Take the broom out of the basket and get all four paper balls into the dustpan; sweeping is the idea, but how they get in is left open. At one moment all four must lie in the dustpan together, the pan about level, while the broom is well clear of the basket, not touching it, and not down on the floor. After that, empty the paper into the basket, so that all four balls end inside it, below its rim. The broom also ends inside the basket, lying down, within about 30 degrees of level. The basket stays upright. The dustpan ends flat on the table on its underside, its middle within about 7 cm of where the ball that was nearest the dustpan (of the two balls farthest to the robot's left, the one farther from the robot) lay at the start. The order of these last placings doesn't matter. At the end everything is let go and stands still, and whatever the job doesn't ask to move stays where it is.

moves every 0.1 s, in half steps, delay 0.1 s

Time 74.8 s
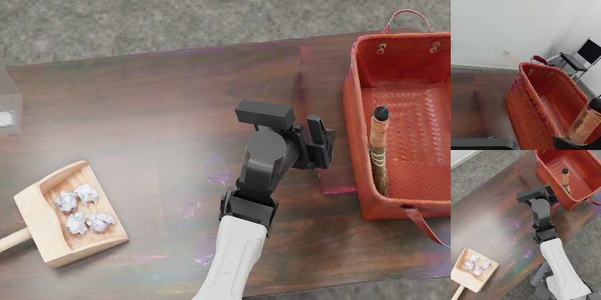C567 R538719348555522581578453459075

R551456454538532499500
R551460450536532500500
R541464461528526499500
R535464465525522498500
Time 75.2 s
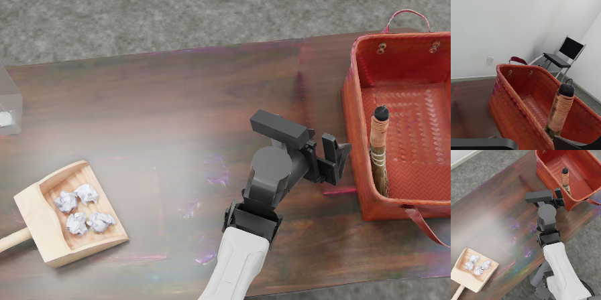C567 R544717343564512576573460444075

R533468466523522499500
R532472465522522500500
R530474466521520498500
R529476467519518500500
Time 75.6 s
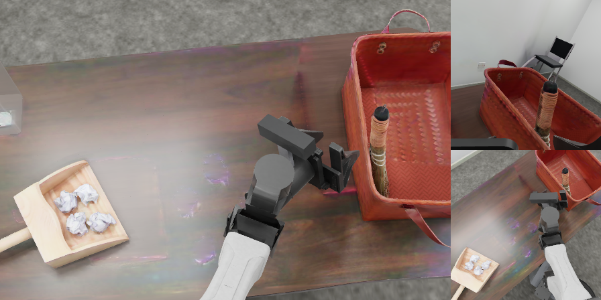C567 R547715340569507572569465437075

R525476472516516499500
R525476472516516499500
R525476472516516499500
R525480472516516499500
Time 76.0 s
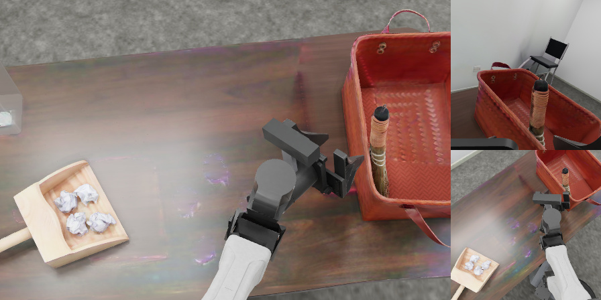C567 R548715338572504570567468433075

R522480476513514498500
R516480480511512498500
R515480483509512499500
R515482483509510499500
